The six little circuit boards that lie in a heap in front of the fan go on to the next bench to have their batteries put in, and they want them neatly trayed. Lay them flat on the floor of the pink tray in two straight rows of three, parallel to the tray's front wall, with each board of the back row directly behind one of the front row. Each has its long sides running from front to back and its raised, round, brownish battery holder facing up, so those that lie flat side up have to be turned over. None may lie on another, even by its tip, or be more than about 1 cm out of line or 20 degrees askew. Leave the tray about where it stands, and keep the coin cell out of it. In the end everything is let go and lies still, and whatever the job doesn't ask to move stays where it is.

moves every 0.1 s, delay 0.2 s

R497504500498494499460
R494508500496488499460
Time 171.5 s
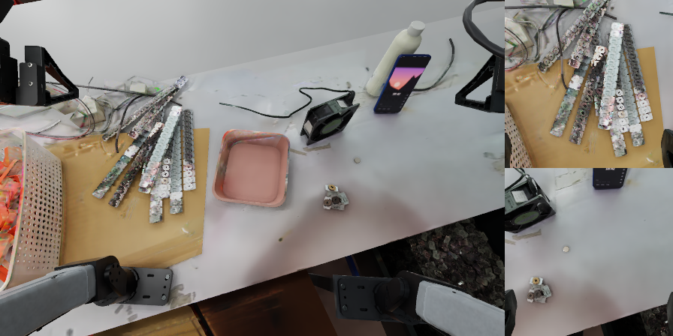C567 R581562304504589546600499493098 L425561312500587550599505491098

R488516499493481498460
R482524498490476498471
R476533495488474498481
R471538494488472499495
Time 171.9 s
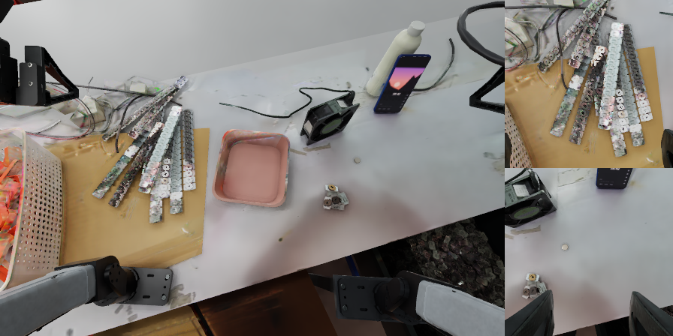C567 R580564304502590544600496504036 L425561312500587550599505491098

R471539494488472499500
R472538496490472499500
R472537498491472498500
R472537498491472498500
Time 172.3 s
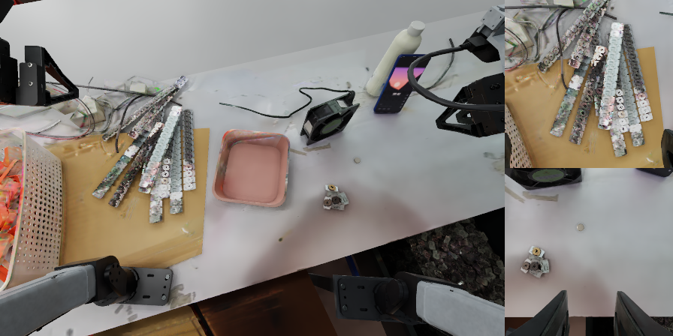C567 R570578302493595530594497534032 L425561312500587550599505491098

R473537498491473499500
R475538497491473499500
R476538496491473498500
R475538495491473498500
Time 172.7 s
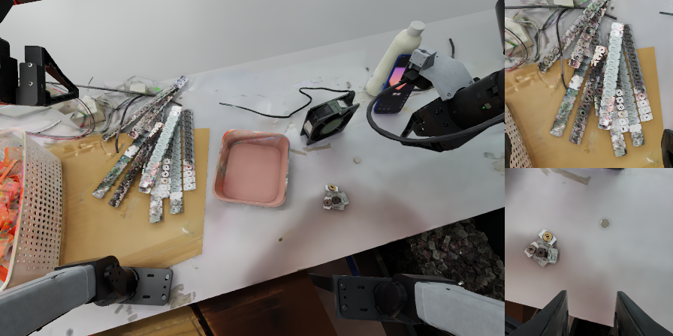C567 R563588301489597519583499555032 L425561312500587550599505491098

R476538495491473498500
R478539494490473498500
R479540493490473498500
R480540491489473498500
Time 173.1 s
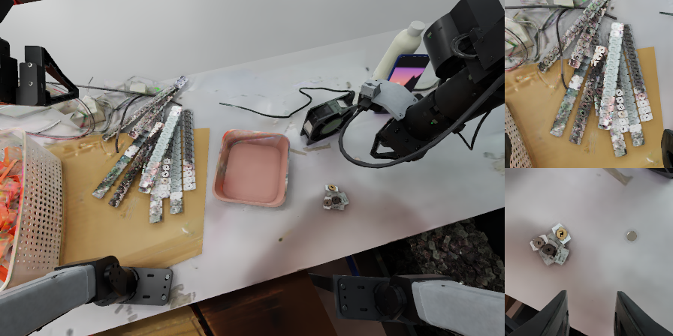C567 R555599300487599508566502575032 L425561312500587550599505491098

R481541490489473497500
R484539490490474497500
R490529491492481498500
R493524490492483498500
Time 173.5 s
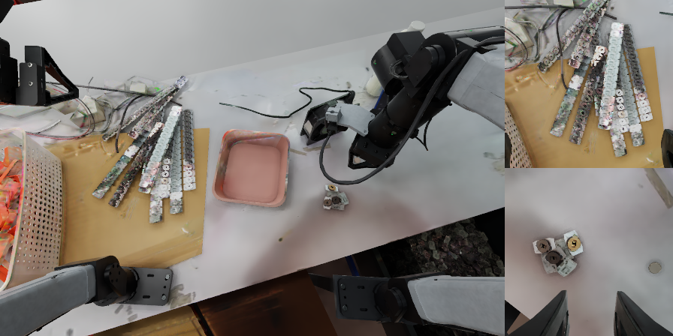C567 R549612298489599496545509589032 L425561312500587550599505491098

R495521490493485498500
R494522488492485498500
R496521486491486498500
R498516487492490499500
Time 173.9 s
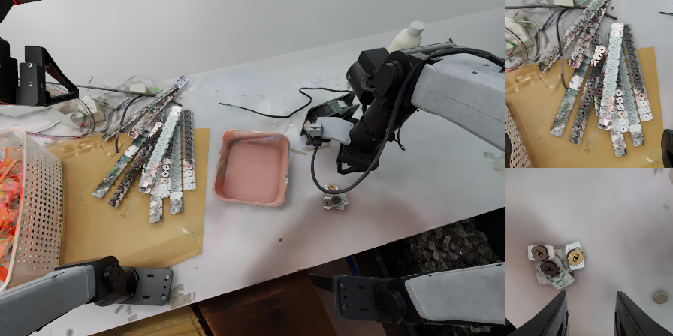C567 R546618298492599491532511594032 L425561312500587550599505491098

R499514487493490499500
R500512487493490499500
R500513486492490498500
R500514485491490498500
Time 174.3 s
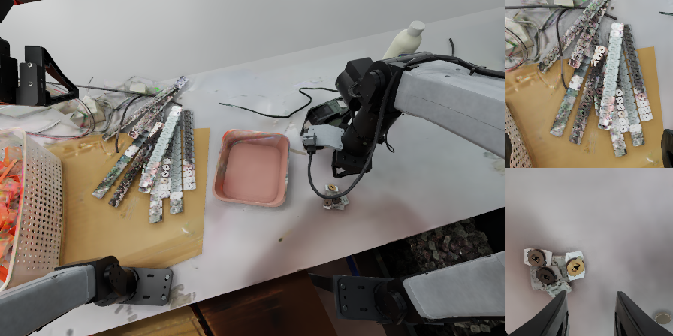C567 R546622298493599488524513596032 L425561312500587550599505491098

R501513485491490498500
R501511485491491498500
R502508485492493498500
R502506486493495498500
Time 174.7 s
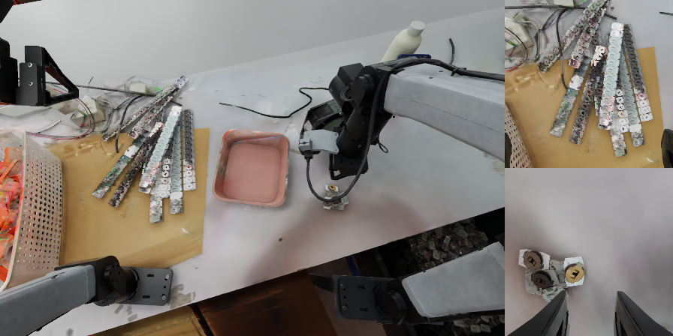C567 R545625297495599485517516597032 L425561312500587550599505491098

R502504486494496499500
R502503486493497499500
R502503486493497499500
R502503486493498499500
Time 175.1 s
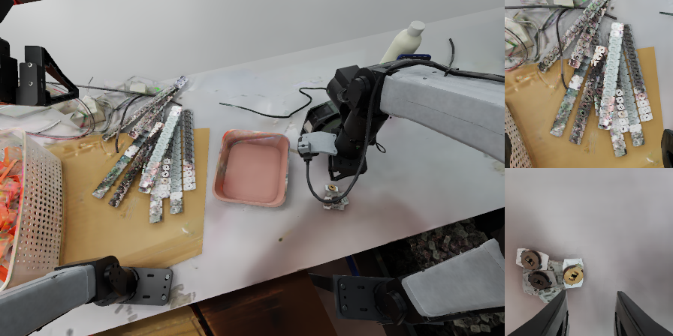C567 R545626297496599485514516598032 L425561312500587550599505491098

R502502486493498499500
R502502487494499499500
R501501491496499499500
R500500495
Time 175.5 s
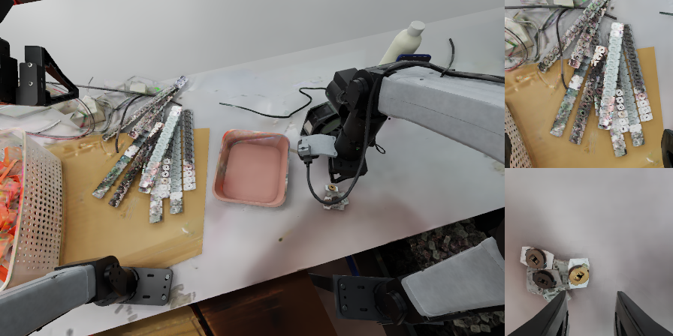C567 R546626295497598481513519597032 L425561312500587550599505491098

hold
hold
hold
hold
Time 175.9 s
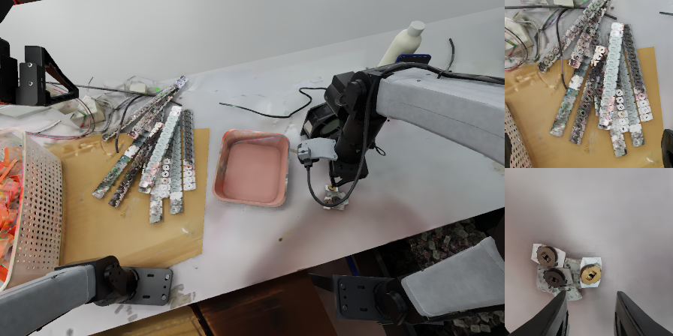C567 R546626293497598479512522597032 L425561312500587550599505491098

hold
R500504500499508498500
R501509499498515495500
R502513498498521492500
R502514498498523491500
R502511501500520492500
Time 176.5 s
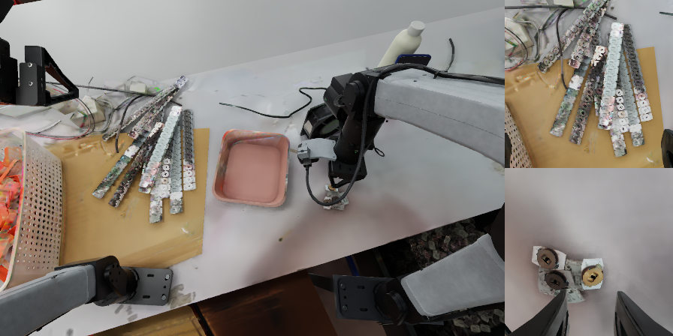C567 R546628292498597476521524595032 L425561312500587550599505491098

R501509503502514495500
R501508504503509497500
R500508504503505498500
R500508505503504499500
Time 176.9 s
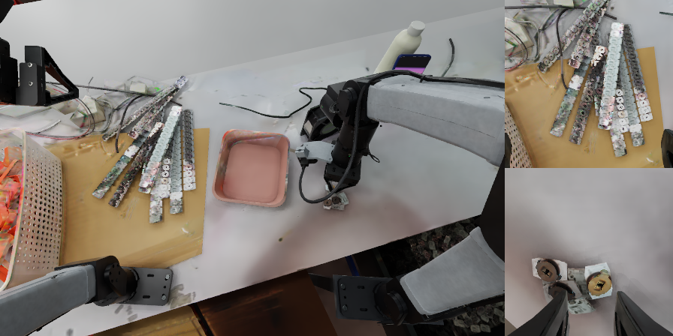C567 R546631291500596473535525590032 L425561312500587550599505491098

R500508504503503499500
R500508504503503499500
R500506504503502499500
R499504506503502499500
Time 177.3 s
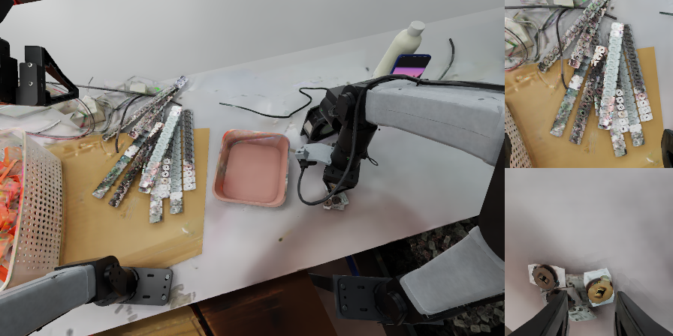C567 R546633291501596473537525590032 L425561312500587550599505491098

R499503506503502499500
R500502505503502499500
R500502505503502499500
R500502505503502499500
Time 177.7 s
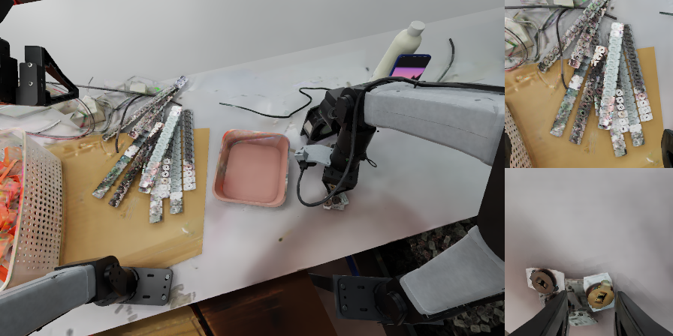C567 R546634291501596473537525590032 L425561312500587550599505491098

R500501505
R500500503
hold
hold
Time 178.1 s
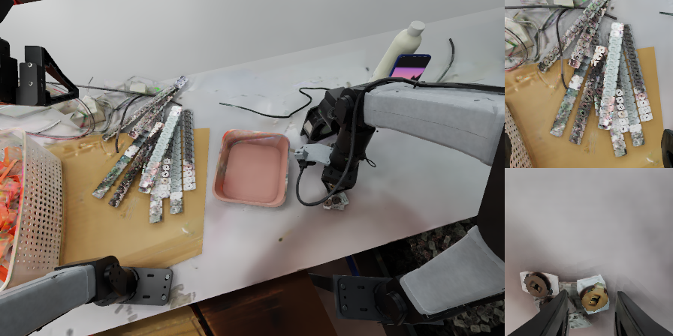C567 R546634292501597475539522590032 L425561312500587550599505491098

hold
hold
R500500500500500501493
R500501500500500501493
hold
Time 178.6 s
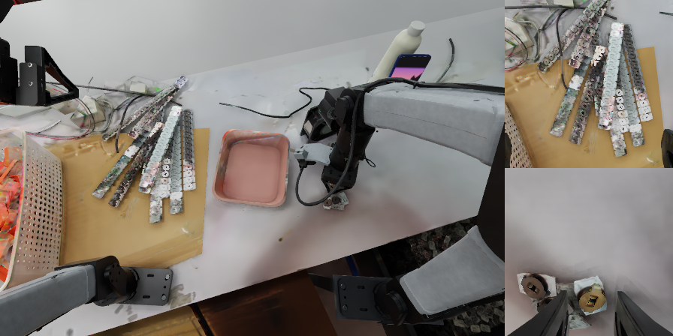C567 R546634292501597476539522589029 L425561312500587550599505491098

hold
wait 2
R500500500500500500490
R500500500500500500490
R500500500500500500494
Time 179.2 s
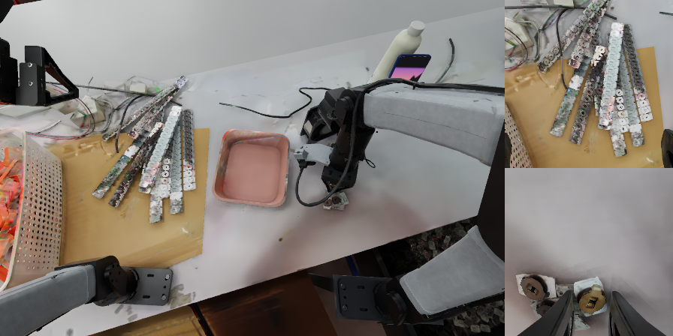C567 R546635292501597476539522589021 L425561312500587550599505491098

hold
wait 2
R499495501500500500494
R499490503500500500494
R497480506501506499495
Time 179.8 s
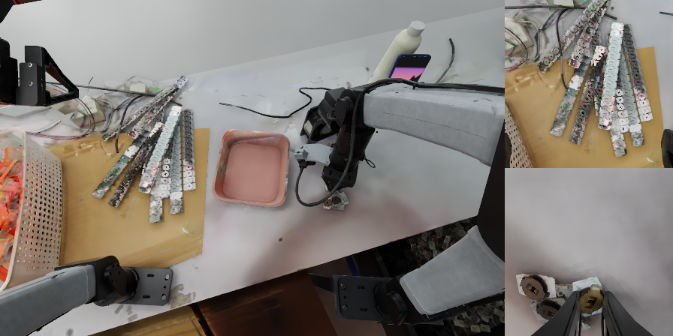C567 R546635292501597476539522589016 L425561312500587550599505491098

R495472510502513498500
R489463512503520498500
R500500500500500500500
R500500500500500500500
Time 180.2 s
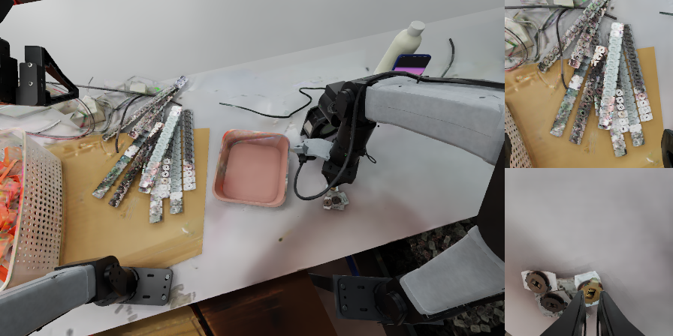C567 R545630295500597477547520586011 L425561312500587550599505491098

R502505496
R499498504
R499498505
R499498505
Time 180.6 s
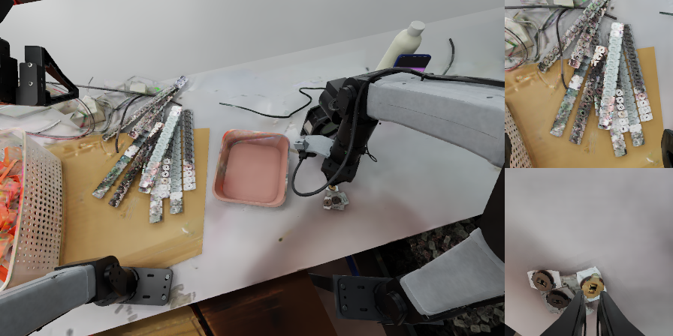C567 R545630294500597477547520586011 L425561312500587550599505491098

R499498504502506499530
R500497503503513498530
R500497502504520497516
R500496500505525497500
R500494497506527497500
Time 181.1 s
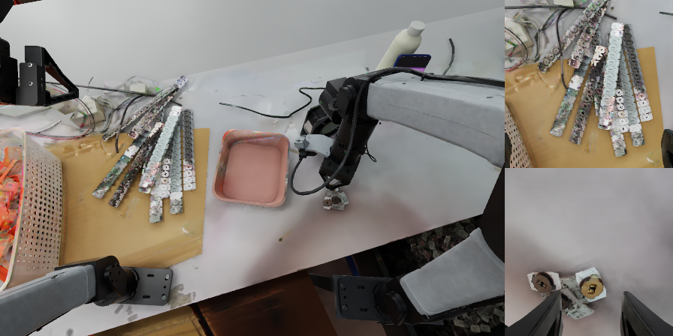C567 R544630295500597478554519582040 L425561312500587550599505491098

R500493497506529497500
R500493497506530497500
R500494498506531497500
R501494498506531497500
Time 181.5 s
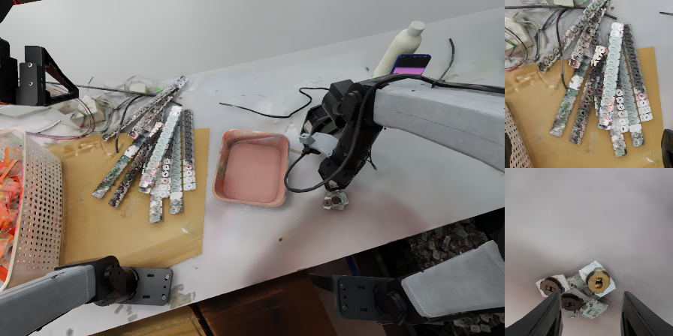C567 R545630294499598482574513566040 L425561312500587550599505491098

R501494498507531497500
R501494500507531497500
R502495502507531496500
R501497507507531496500
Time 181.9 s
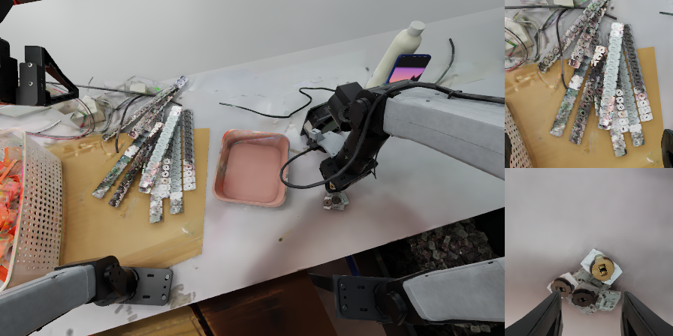C567 R545629292499599486590507543040 L425561312500587550599505491098

R501500509507531496500
R500501511507531496500
R500502512507531495500
R500501512508529495500
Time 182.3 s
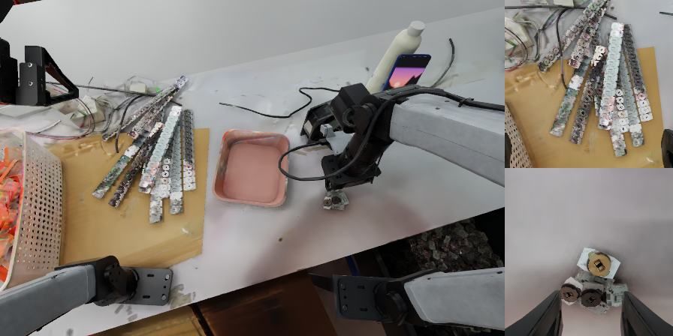C567 R545629294499599490599503516040 L425561312500587550599505491098

R500501510508528495500
R501500508506520496500
R501498507506513497500
R501497507505507498500
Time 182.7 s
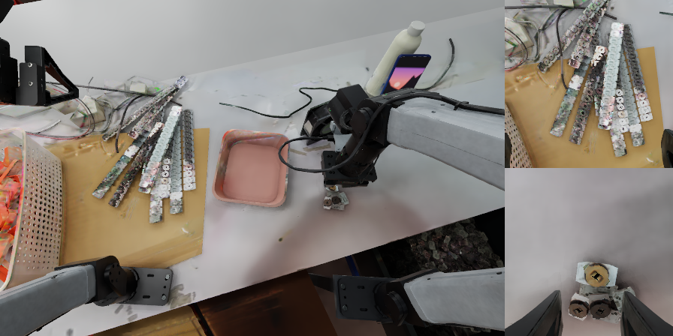C567 R545630296501600493600499490040 L425561312500587550599505491098

R501496506505504498500
R502497505504502498500
R501497505504501499500
R501497504504501499500
